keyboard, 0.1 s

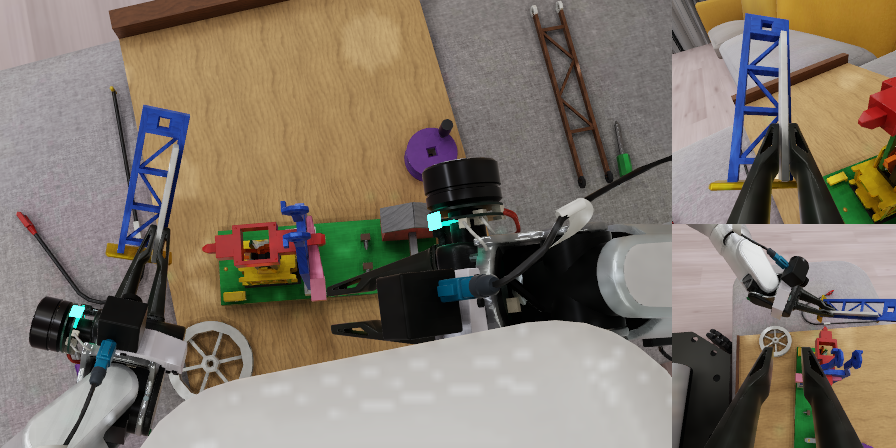R 7 465 39, -81 59 -5, -12 -8 99, 18. L -161 637 115, 17 15 97, 97 16 -20, 6. Camera 781, 0 98 20, 100 0 0

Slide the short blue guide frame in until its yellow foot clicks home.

R> a5 f4 x1 L> d1 r3 s4 i2 j1 x6
